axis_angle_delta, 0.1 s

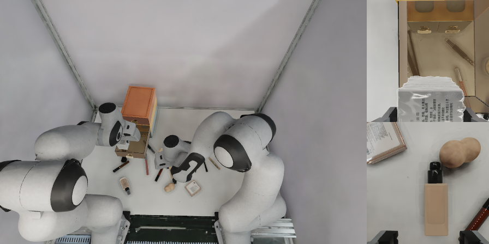R 289 0 78, 0 -2 -100, -24 97 -2, 57. L 372 268 211, 1 0 -100, -10 -100 0, 43. Camera -165 -30 1181, 56 -2 -83, 0 -100 2

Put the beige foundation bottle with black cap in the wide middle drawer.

right position: 0.3 1.0 -1.7; rotation: 0.91 0.09 0.40 1.6; gripper: 5.8
left position: 0.0 -0.1 -0.1; rotation: 0.07 0.97 0.21 0.6; gripper: 4.0
